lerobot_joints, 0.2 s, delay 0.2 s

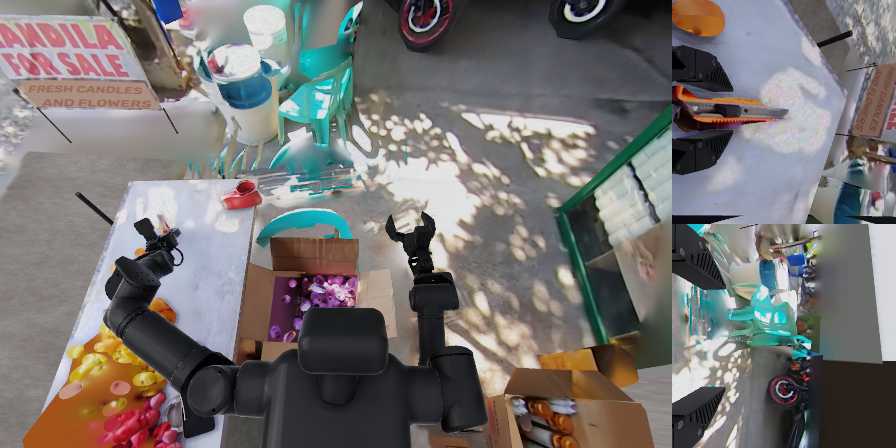R joints 2 -7 -3 -121 -8 36 7, 591 -232 174, 96 14 -24, 15 -99 -1, 108. L joints 80 120 22 -64 144 -9 9, 559 673 28, 58 39 -71, 56 -83 1, 48. Camera -39 3 1198, 49 1 -87, 2 -100 0
{"right_j1.pos": 2.1, "right_j2.pos": -7.5, "right_j3.pos": -3.1, "right_j4.pos": -120.5, "right_j5.pos": -7.6, "right_j6.pos": 36.4, "right_j7.pos": 7.3, "right_grip.pos": 100, "left_j1.pos": 79.8, "left_j2.pos": 120.4, "left_j3.pos": 21.9, "left_j4.pos": -63.9, "left_j5.pos": 144.5, "left_j6.pos": -8.9, "left_j7.pos": 9.3, "left_grip.pos": 45}

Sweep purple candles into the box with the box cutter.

{"right_j1.pos": 2.1, "right_j2.pos": -7.5, "right_j3.pos": -3.1, "right_j4.pos": -120.5, "right_j5.pos": -7.6, "right_j6.pos": 36.4, "right_j7.pos": 7.3, "right_grip.pos": 100, "left_j1.pos": 82.5, "left_j2.pos": 121.3, "left_j3.pos": 22.7, "left_j4.pos": -62.1, "left_j5.pos": 145.4, "left_j6.pos": -9.4, "left_j7.pos": 8.3, "left_grip.pos": 3}
